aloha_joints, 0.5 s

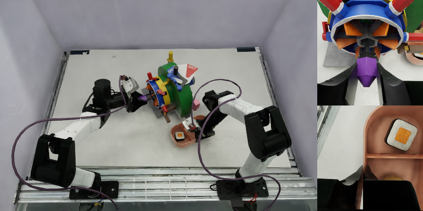R joints 19 99 58 -62 -44 -99, 200 -132 46, -38 59 -71, 89 44 -10, 3. L joints -14 82 45 15 48 16, 343 99 168, 43 -87 -25, -90 -44 2, 30. Camera -165 18 971, 51 2 -86, -1 -100 -2
[-0.244, 1.431, 0.779, 0.256, 0.842, 0.287, 0.36, 0.339, 1.725, 1.021, -1.076, -0.770, -1.729, 0.03]

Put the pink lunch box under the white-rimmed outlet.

[-0.266, 1.445, 0.795, 0.268, 0.822, 0.276, 0.00, 0.338, 1.687, 0.947, -0.959, -0.768, -1.731, 0.00]
